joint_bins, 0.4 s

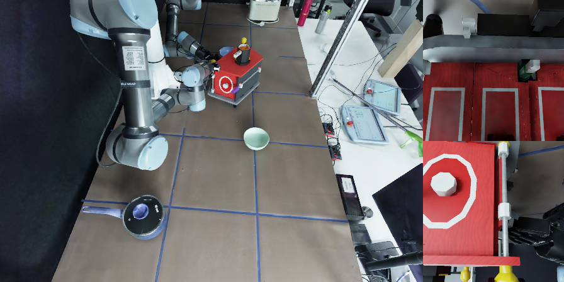R joints 25 -82 110 -8 98 194, 344 -100 272, 26 88 -39, -96 28 0, 28. L joints -5 -121 -84 -174 -41 157, 384 9 158, 80 -55 -26, 57 82 0, 17. Camera 404 -1125 1024, -3 57 -82, 100 7 1

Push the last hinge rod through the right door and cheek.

128 128 128 129 128 128 114 125 128 131 120 119 131 0
